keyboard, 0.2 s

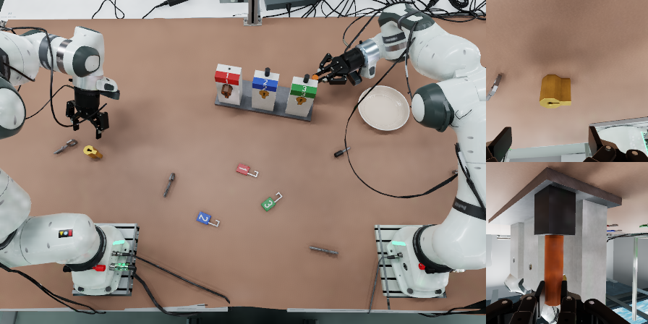R 257 917 631, -89 13 -43, 43 0 -90, 22. L -570 936 420, -26 70 -66, 93 0 -37, 89. Camera 1043, -2 95 32, 100 2 0

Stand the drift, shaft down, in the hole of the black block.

R> r1 k1 x22
